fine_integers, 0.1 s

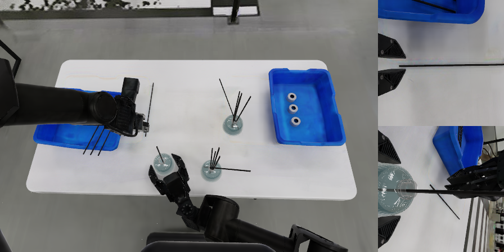R 364 131 23, 78 46 -41, 51 -86 0, 80. L 475 211 63, 23 1 -97, -6 -100 -2, 17. Camera 151 -1 856, 39 4 -92, 3 -100 -3
36440,13121,2251,-23361,-6370,-15078,8000,47513,21149,6251,-31073,944,-3584,1697

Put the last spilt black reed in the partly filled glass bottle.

36457,13118,2274,-23358,-6362,-15084,5950,47953,20760,4605,-31170,539,-3064,1712
